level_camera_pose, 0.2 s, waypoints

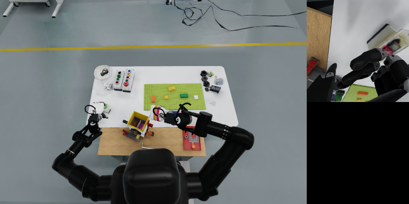R 37 878 343, 15 99 -3, -97 15 19, 41, tips -72 107 181, -80 176 201, -69 120 145, -87 120 134, -108 124 126. L -351 1087 464, 33 94 12, -33 0 94, 92, tips -2 116 175, -4 227 176, 17 143 132, 32 153 122, 53 161 116. Camera 1193, 0 89 45, 100 0 0
R509719336515599497403515519041t500500500i500500500m500500500r500500500l500500500 L412772366533594512467500594092t500500500i500500500m500500500r500500500l500500500

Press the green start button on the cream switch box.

R520715336513599495405514528047i500499500 L412772366533594512467500594094
